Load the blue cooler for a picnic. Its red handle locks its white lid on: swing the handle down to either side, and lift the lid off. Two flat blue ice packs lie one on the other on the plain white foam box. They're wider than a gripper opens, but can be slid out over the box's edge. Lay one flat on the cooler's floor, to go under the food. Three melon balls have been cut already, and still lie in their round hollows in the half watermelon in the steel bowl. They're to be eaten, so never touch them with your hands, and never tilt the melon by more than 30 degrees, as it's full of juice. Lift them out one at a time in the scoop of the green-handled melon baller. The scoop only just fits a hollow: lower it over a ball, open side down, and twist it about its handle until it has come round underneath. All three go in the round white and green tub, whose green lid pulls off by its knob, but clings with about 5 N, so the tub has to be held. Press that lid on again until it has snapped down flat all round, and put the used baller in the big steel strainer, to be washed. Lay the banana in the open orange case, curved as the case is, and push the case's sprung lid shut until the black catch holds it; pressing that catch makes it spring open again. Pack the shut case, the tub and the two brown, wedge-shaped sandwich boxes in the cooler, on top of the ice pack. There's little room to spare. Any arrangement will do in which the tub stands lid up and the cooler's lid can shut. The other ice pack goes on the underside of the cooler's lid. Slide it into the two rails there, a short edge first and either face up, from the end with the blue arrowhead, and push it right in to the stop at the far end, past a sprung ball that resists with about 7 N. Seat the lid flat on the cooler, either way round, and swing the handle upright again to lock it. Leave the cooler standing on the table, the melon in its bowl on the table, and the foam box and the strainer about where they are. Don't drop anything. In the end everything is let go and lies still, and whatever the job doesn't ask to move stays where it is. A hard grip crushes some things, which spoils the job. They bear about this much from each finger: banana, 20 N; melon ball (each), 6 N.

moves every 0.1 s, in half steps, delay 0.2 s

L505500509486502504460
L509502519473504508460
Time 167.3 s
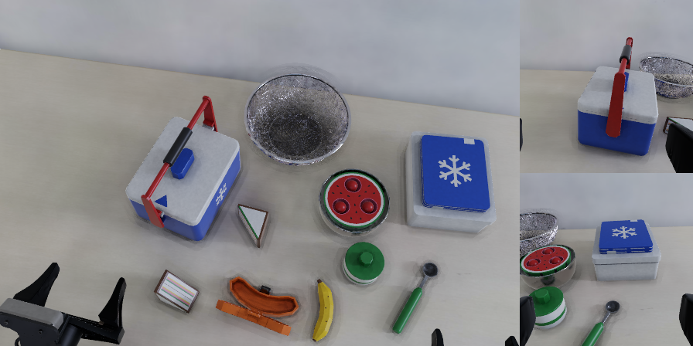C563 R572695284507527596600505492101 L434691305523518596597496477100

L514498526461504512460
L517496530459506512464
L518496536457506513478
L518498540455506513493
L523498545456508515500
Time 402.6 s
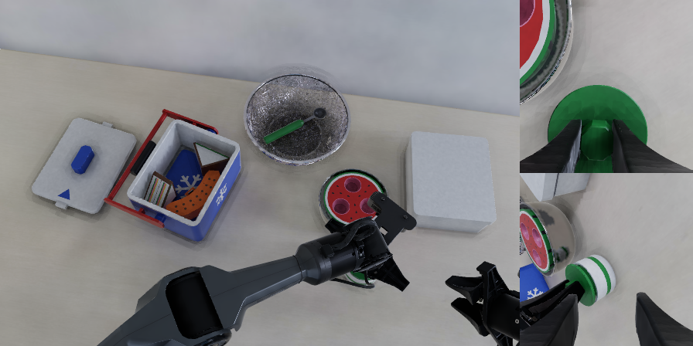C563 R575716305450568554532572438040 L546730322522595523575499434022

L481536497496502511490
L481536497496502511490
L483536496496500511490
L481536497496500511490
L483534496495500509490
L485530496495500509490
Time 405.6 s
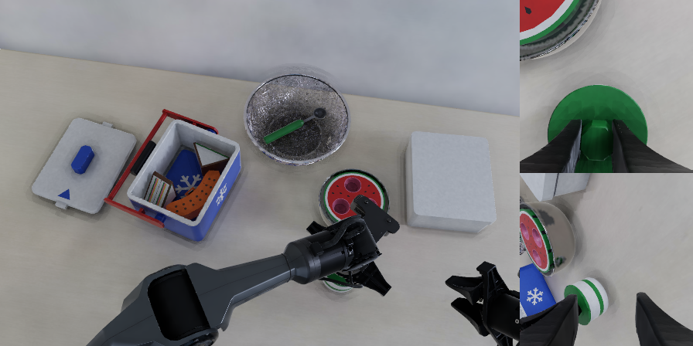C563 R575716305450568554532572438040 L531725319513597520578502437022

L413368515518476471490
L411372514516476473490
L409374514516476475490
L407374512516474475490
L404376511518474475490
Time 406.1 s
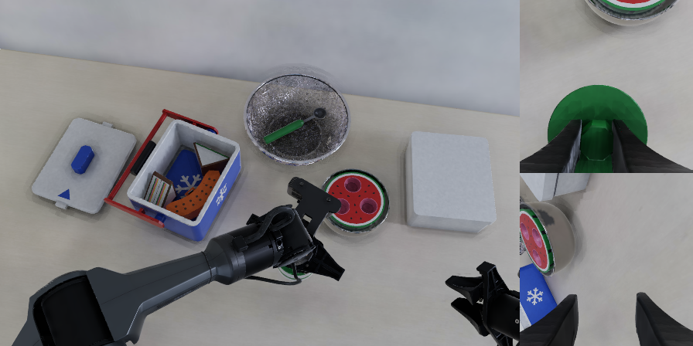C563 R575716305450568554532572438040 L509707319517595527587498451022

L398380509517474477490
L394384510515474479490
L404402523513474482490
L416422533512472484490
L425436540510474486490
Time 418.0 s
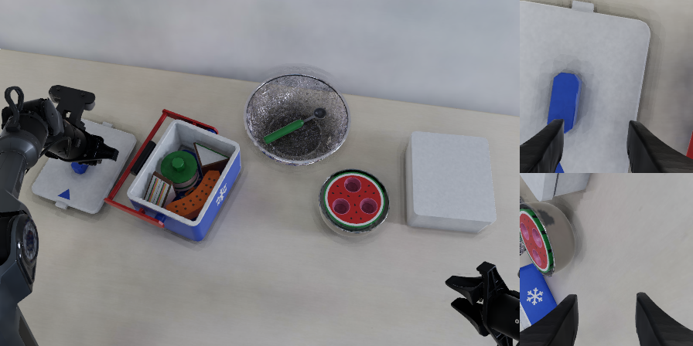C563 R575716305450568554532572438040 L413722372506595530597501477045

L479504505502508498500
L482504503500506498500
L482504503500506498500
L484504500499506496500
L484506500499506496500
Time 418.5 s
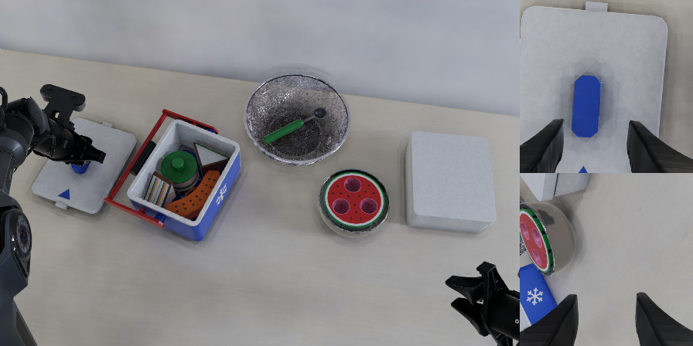C563 R575716305450568554532572438040 L408724373507595530596502471045

L490504502
L494502501
hold
hold
hold
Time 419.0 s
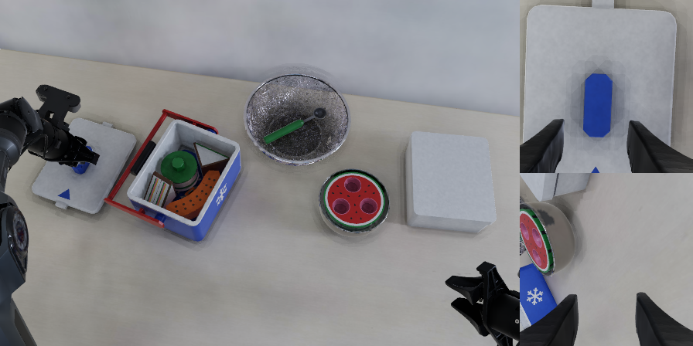C563 R575716305450568554532572438040 L406724373508595530595502468045

L503518506
L504534512
L506540515500502498500
L505530517
L505522517
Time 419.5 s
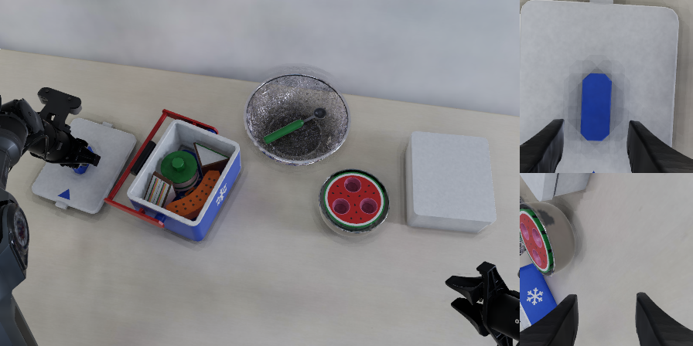C563 R575716305450568554532572438040 L406729373510596528595499468045

L505518517
L504518516
L506516515
L506514513
L506514513
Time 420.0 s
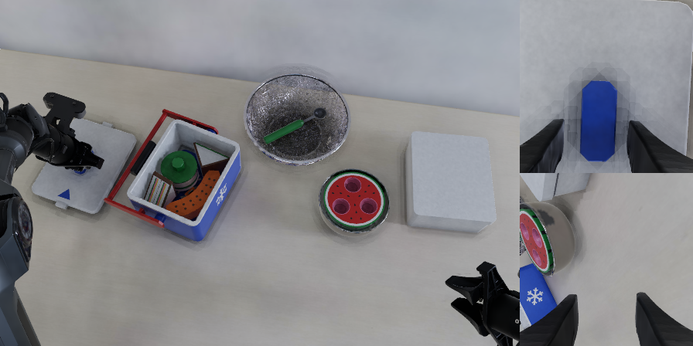C563 R575716305450568554532572438040 L406734375510596528595499468045

L506514513
L506510511
L505504509
L503500510
L503498510
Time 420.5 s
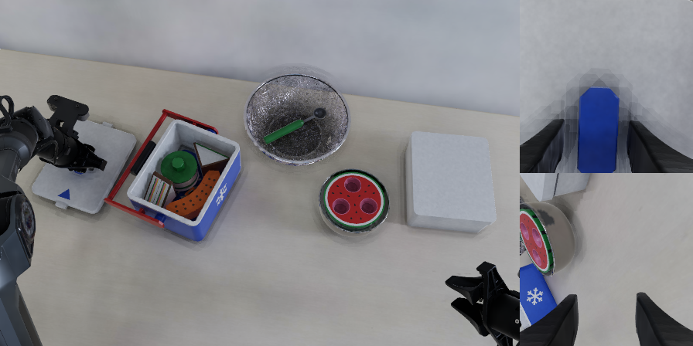C563 R575716305450568554532572438040 L407736375510595528595499468045

L505498507
L503498506504502501460
L503498504502500502460
L500500502500500500470
L500500500500500500476
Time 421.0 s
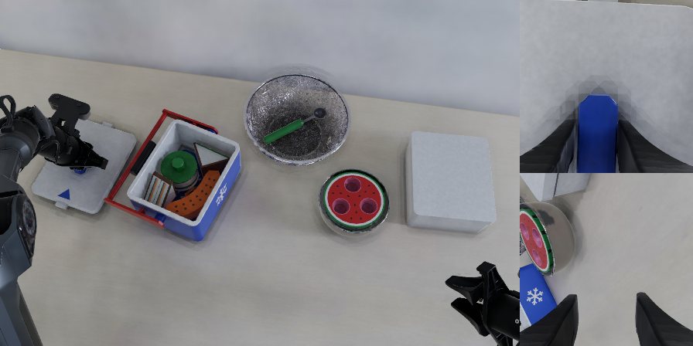C563 R575716305450568554532572438040 L407736377510595529595500467024

L500500500500500500476
L500500500500500500476
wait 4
L500462498
L497426496
L507384495
L514344498
L544336497509500505490
L573346491511502506490
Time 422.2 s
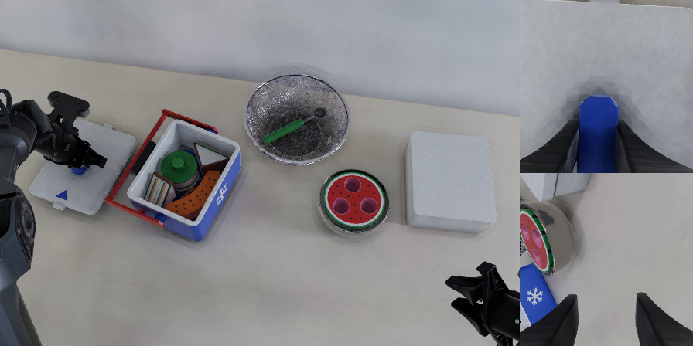C563 R575716305450568554532572438040 L409727374512596524594497466024

L586388483507504505490
L588424479505504503490
L580444480505502503490
L552456486507500505490
L552464484505498505490
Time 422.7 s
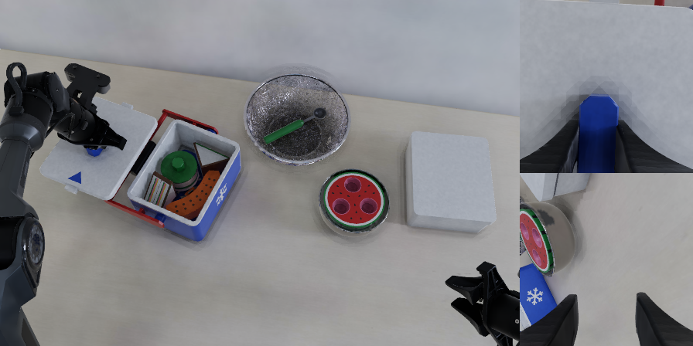C563 R575716305450568554532572438040 L426709371510596526593500463024

L562470482505500505490
L570472481507500505490
L558472485507500503490
L559470487509500503490
L561468491509500503490
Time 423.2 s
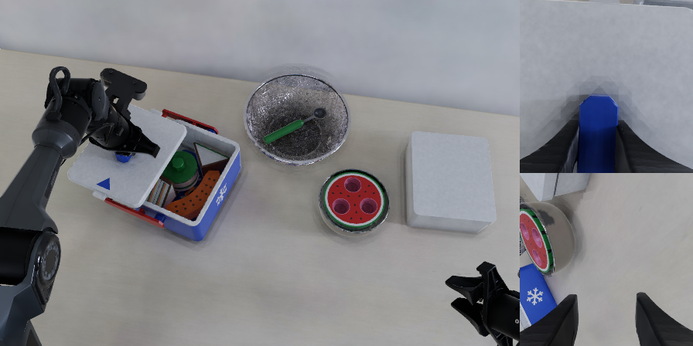C563 R575716305450568554532572438040 L440709367508597523592502460024

L557468491509500503490
L555470492509500503490
L534468497510498500490
L524472500509498503490
L520474501507498505490
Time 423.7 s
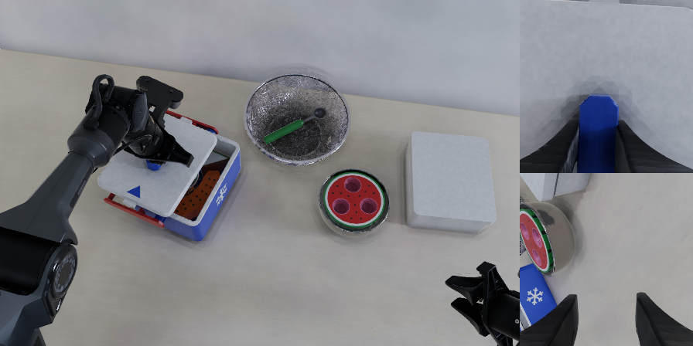C563 R575716305450568554532572438040 L453709363507597523591504458024

L518476501507498507490
L519476503507500507490
L515476506507500505490
L511476508507498503490
L511476508507498503490
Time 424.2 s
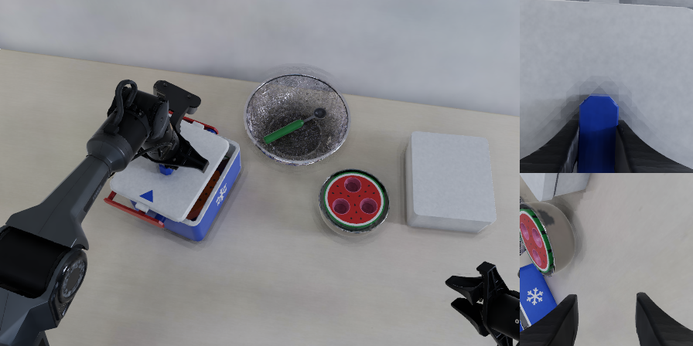C563 R575716305450568554532572438040 L458710362503597523590507458024

L511476506507498503490
L509476507507498503490
L503474508509498503490
L498472510508498501490
L496472511508498501490
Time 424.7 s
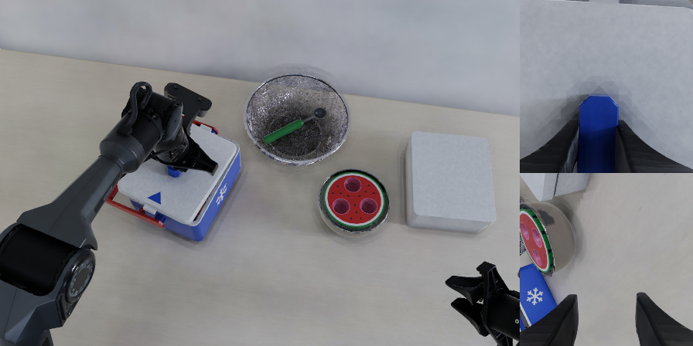C563 R575716305450568554532572438040 L461710361501598522590508457024

L496472511508498501490
L496472511508498501490
L495476509506498501490
L497480507
L498486502
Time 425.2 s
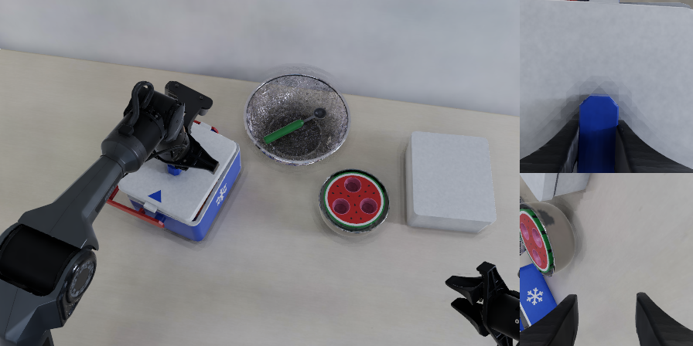C563 R575716305450568554532572438040 L460709362500597524590510458024

L498492500
hold
hold
hold
hold
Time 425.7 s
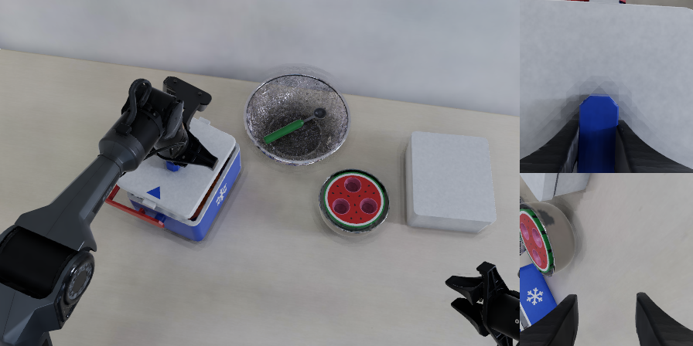C563 R575716305450568554532572438040 L460707362500597525590511459024

L496506503
L492510503500496500490
L494518503
L498526502
L502528502
L506528501500502500490
L514526502
L519524503
L525520502
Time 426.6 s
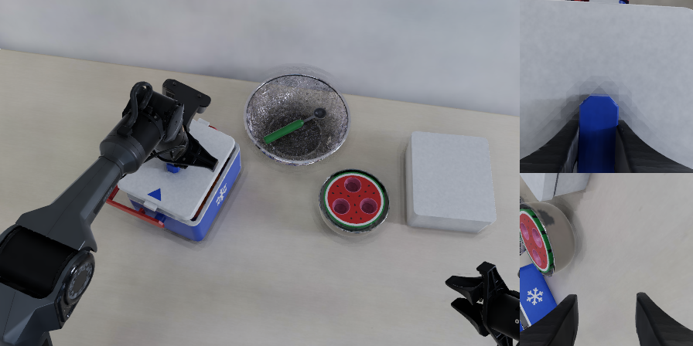C563 R575716305450568554532572438040 L460709363500597526591511460024

L527516504
L523510507
L517506507
L513510504500500498490
L509514505499500496490
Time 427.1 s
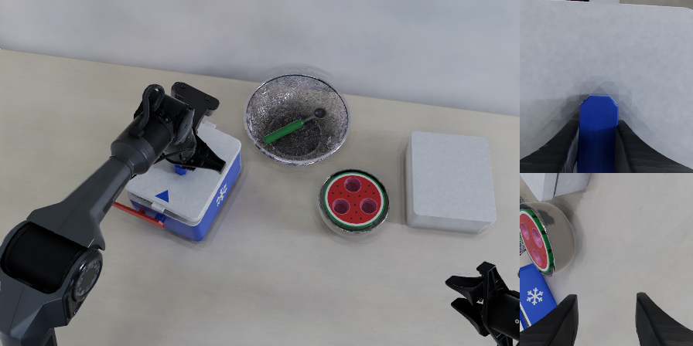C563 R575716305450568554532572438040 L463711363499597525591511460024

L507520505499500492490
L505524505498500488490
L503528504500500484490
L502530502502502484490
L504526501502502486490
L502524500504502487490
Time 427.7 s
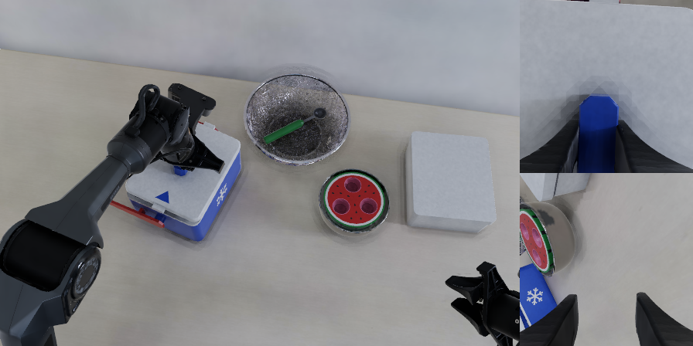C563 R575716305450568554532572438040 L462713363504597525592506461024

L500524500504502487490
L498522498506502489490
L495520497507502491490
L497518496503500493490
L500514498
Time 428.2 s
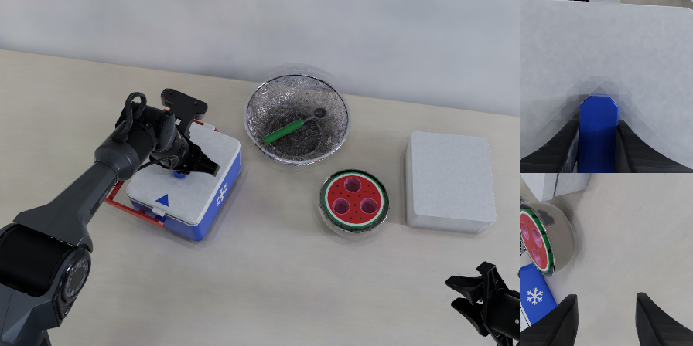C563 R575716305450568554532572438040 L462715363511595528592502460024

L500514498
L500514498
L500514498
L500514498
L502514498
L502512498
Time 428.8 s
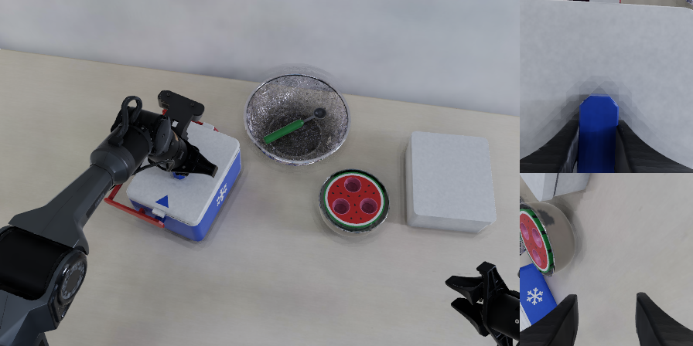C563 R575716305450568554532572438040 L462715363513595530592500461024

L500512498
L500512498
L500510498
L500510498
L500508498
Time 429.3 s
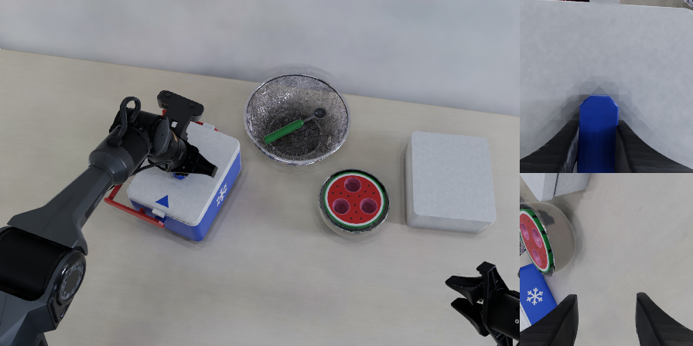C563 R575716305450568554532572438040 L462715363513594530592500461024

L500506498
L498506498
L498506498
L500506498
L500504498
L498504498
L498504498
L500504498
L500504498
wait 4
L500502500500500500520
L500502500500500500520
L500502498500500500516
L499498496
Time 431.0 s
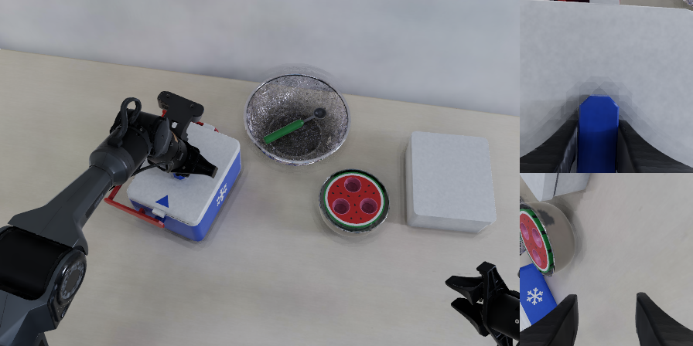C563 R575716305450568554532572438040 L462716364513594531592500461041

L499498496
L499498496
L499498496
L496466484
L490434475
L462440477497500490486
L437454487497500480486
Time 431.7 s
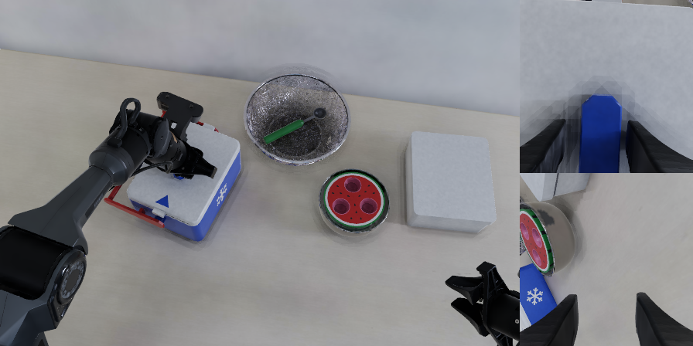C563 R575716305450568554532572438040 L461715361513595529592499461043

L426472495498498474494
L420484494497498468500
L424484491497498464500
L430482492497498464500
L432492494497500466500
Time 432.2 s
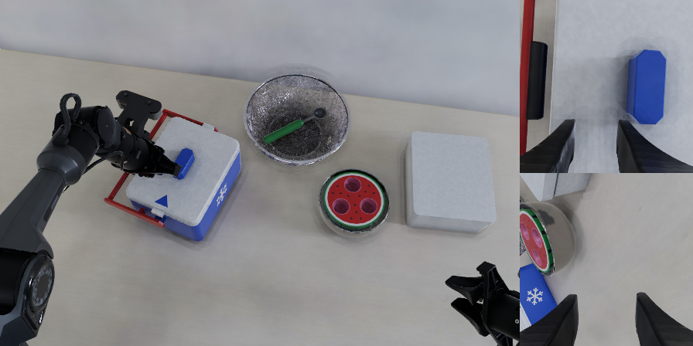C563 R575716305450568554532572438040 L446711359528593525591483462030

L437502496497500466500
L445512496495502470500
L457512494496502474500
L469512497497502480500
L480512499500500484500
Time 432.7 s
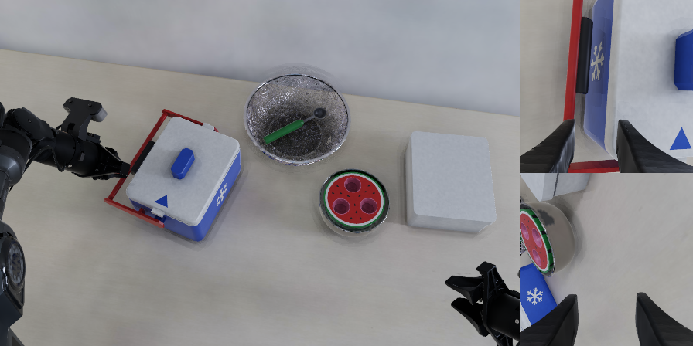C563 R575717305450568554532572438040 L432713357545586522586464465030

L486512502500500486500
L488508502500500488500
L490504503500500490500
L492502503500500490500
L492502503501500492500
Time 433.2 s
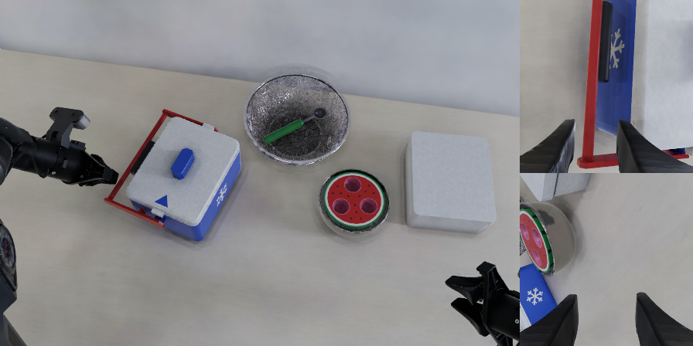C563 R575717305450568554532572438040 L427717357552583520583457465030

L492502503501500492500
L492500503501500492500
L496494503501500494500
L501490504
L503488506
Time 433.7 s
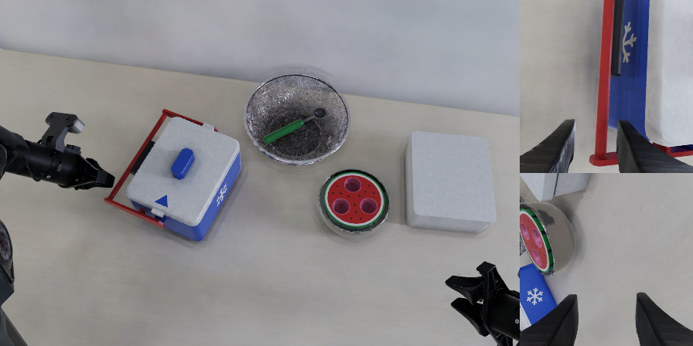C563 R575717305450568554532572438040 L425720356554582519582454465030

L503488506
L503488506
L503488506
L501488506
L499490506
L499492506
L499496504
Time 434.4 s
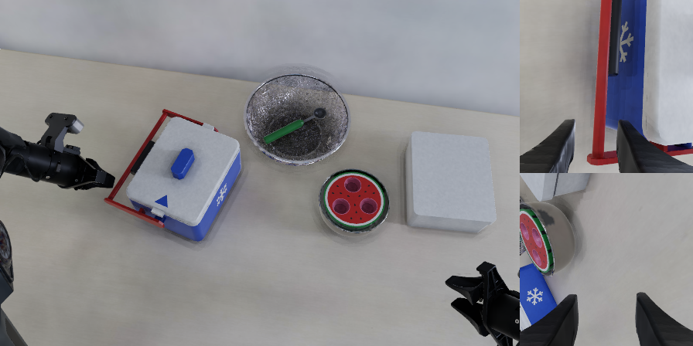C563 R575717305450568554532572438040 L426719356556581519581453466030

hold
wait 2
L515518506497502496500
L532536509495506495500
L540548512497506496500
L542552512
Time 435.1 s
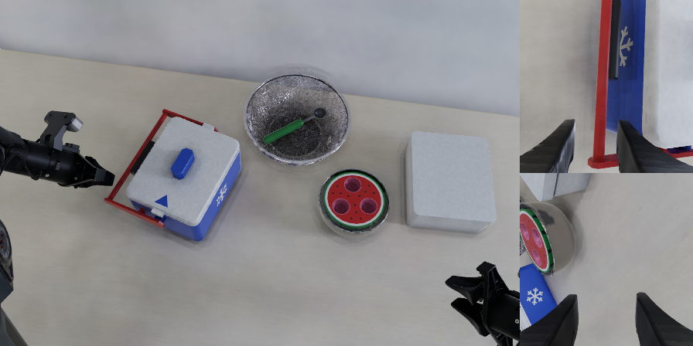C563 R575717305450568554532572438040 L427720357557580519580451465030

L528536510
L512524502
L506514497498498500495
L503512495496498501495
L503512495496500501492
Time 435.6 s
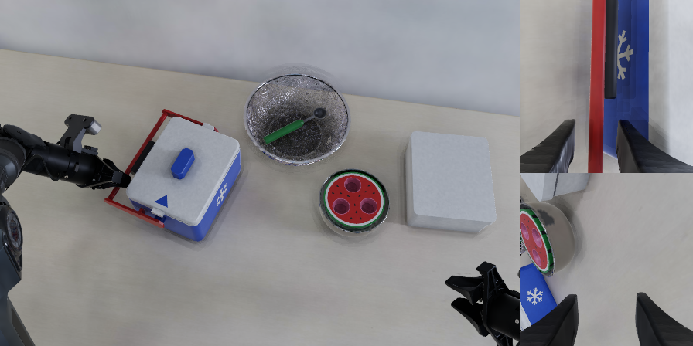C563 R575717305450568554532572438040 L432725360558579518579451463028

L503512495496500501492
L503508495498498500492
L501506496498498500492
L500502498498500500493
hold
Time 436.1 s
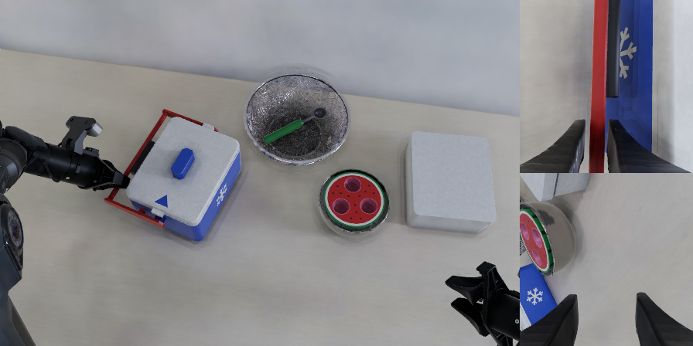C563 R575717305450568554532572438040 L432727359558580517579450464013

hold
hold
hold
L502478500505500507500
L504458499508500513500
L508442497509500519500
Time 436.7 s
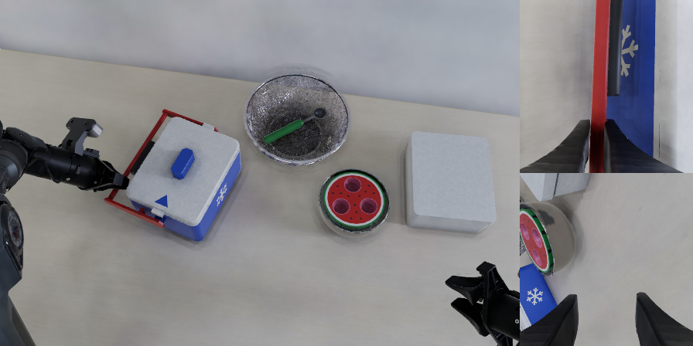C563 R575717305450568554532572438040 L432727359558580517579450465010

L513432494511500521500
L521434489511500521500
L526438486511500521500
L532442483511500521500
L537446480509500519500
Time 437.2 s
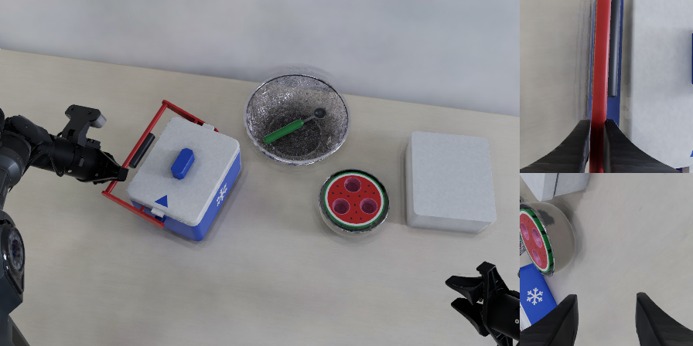C563 R575717305450568554532572438040 L434715358545586523586465462010

L543452477509500519500
L547456475509500519500
L553464474509500519500
L554470471509500519500
L552478472507500519500
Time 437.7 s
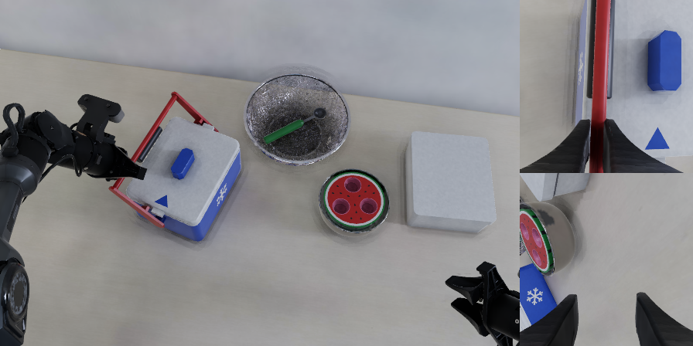C563 R575717305450568554532572438040 L441705355532590530590481460010

L546488473506500515500
L537494476504500514500
L524498484503500508500
L518502485501500508500
L516502487501500508500
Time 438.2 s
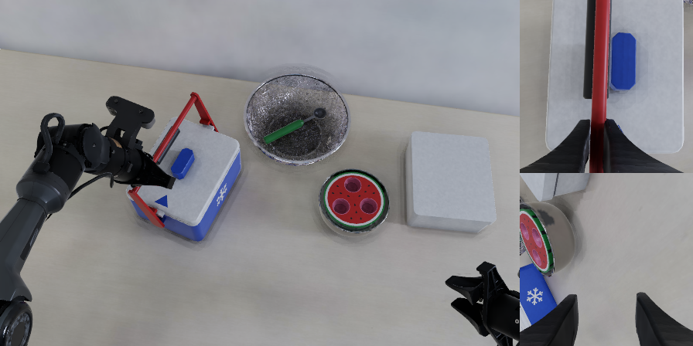C563 R575717305450568554532572438040 L450701351523591534591493459010

L518502487503500508500
L518502487503502506500
L516502487503502506500
L516502487503502506500
L514502488503500506500
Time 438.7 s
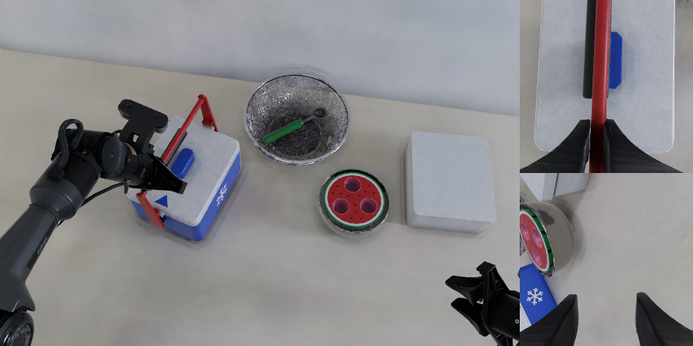C563 R575717305450568554532572438040 L453701350519592535591497459010

L509502491
L503504493
L501504496
L499502496
L499502496
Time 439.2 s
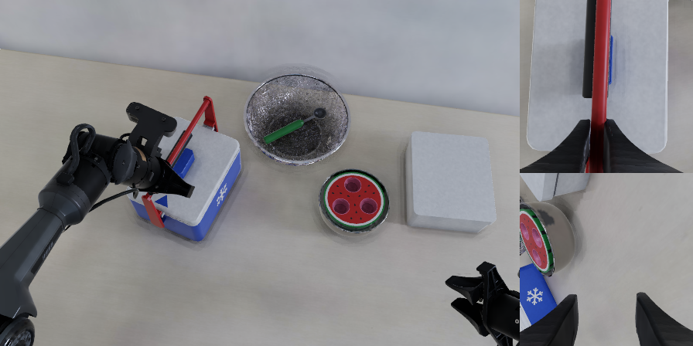C563 R575717305450568554532572438040 L455701349517592537591500459010

L499502496
L499502496
L499502496
hold
hold
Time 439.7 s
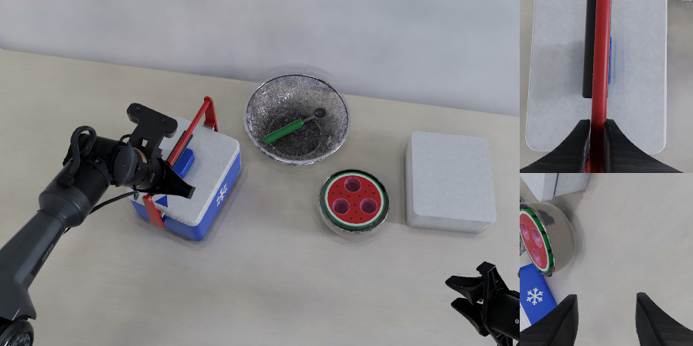C563 R575717305450568554532572438040 L456701349517591537591500459010

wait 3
L500502498498500500516
L498502498498500500516
L498498502500500500508
L500492512
L500492512
L500494510
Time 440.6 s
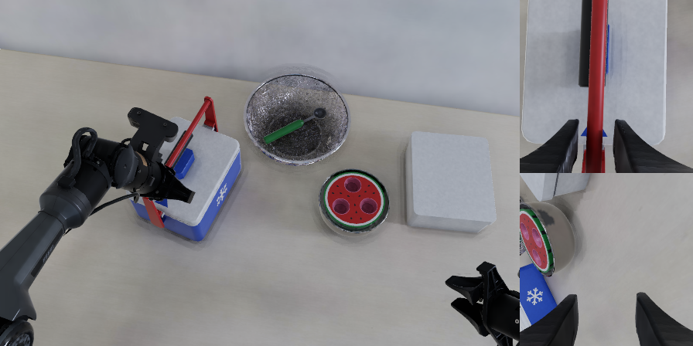C563 R575717305450568554532572438040 L455702347516593534591500459025

L494462499
L488430486
L484406474
L481398469
L486432478
L492466487
L495492495
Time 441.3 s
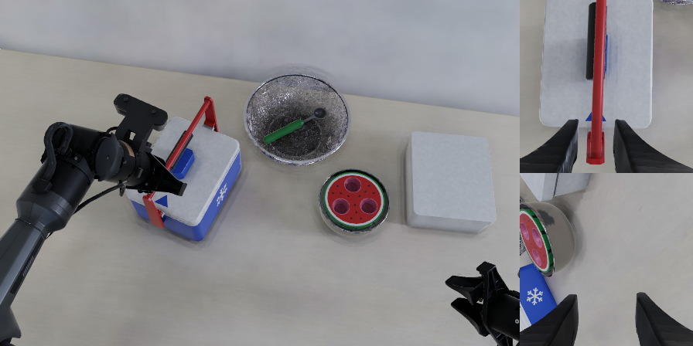C563 R575717305450568554532572438040 L454686343517592537591499459025

L496498499
L496496499
L496496499
L496496501
L498496500
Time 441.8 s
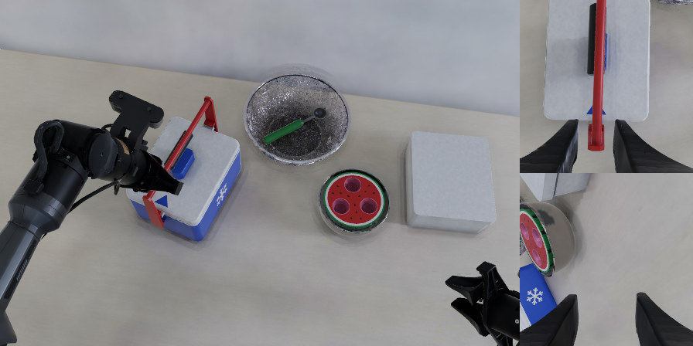C563 R575717305450568554532572438040 L453686343517592536591499459025

hold
hold
hold
hold
hold
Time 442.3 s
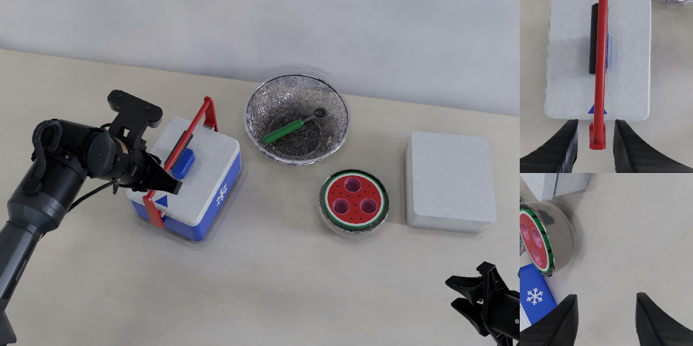C563 R575717305450568554532572438040 L453685343517592536591499459025

hold
hold
hold
hold
hold
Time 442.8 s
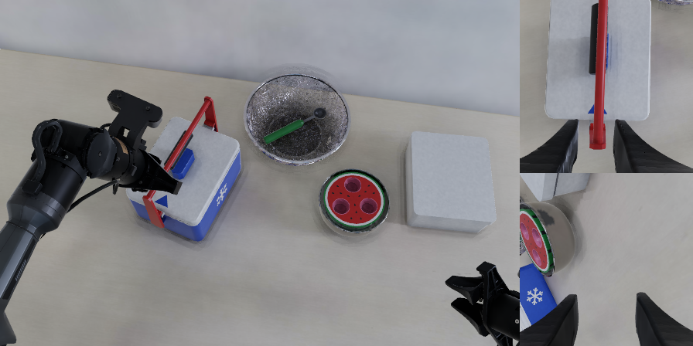C563 R575717305450568554532572438040 L453685343517592536591500459025

hold
hold
hold
hold
hold
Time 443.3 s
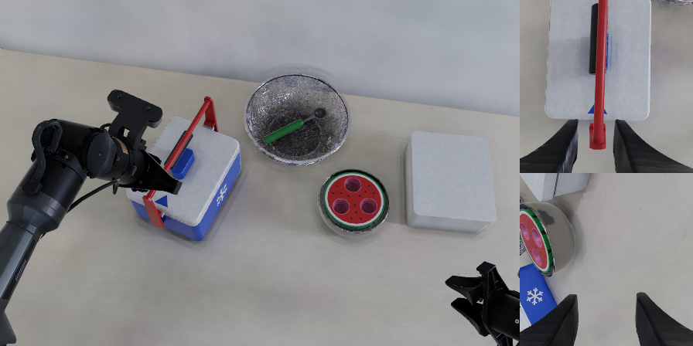C563 R575717305450568554532572438040 L453685343517592536591500459025

done
